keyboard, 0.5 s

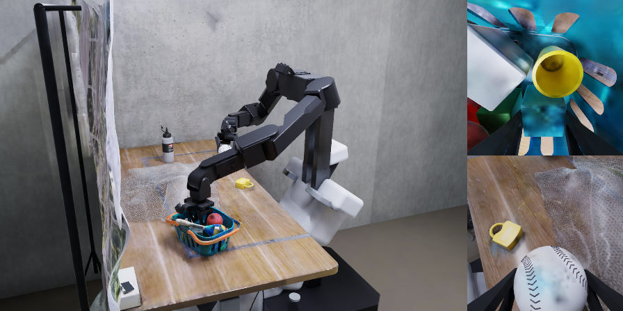R -41 686 1949, -13 61 -78, -98 1 17, 71. L -129 771 1375, -1 100 -3, -73 1 69, 45. Camera 824, 0 34 94, 100 0 0

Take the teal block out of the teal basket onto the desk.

R> x41 L> a1 r50 w1 x45
